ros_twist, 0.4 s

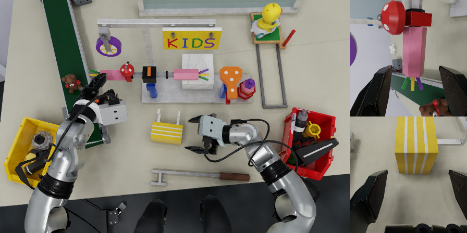R 315 -31 41, 13 85 -51, 99 -15 1, 71. L 413 179 169, 84 -26 -48, -49 0 -87, 49. Camera 138 14 821, 28 0 -96, -2 -100 0

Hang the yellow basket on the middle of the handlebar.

right_twist: {linear: {x: 0.001, y: 0.002, z: -0.002}, angular: {x: 0.00, y: 0.00, z: 0.00}}
right_gripper: {position: 0.071}
left_twist: {linear: {x: 0.000, y: 0.000, z: 0.000}, angular: {x: 0.00, y: 0.00, z: 0.00}}
left_gripper: {position: 0.049}
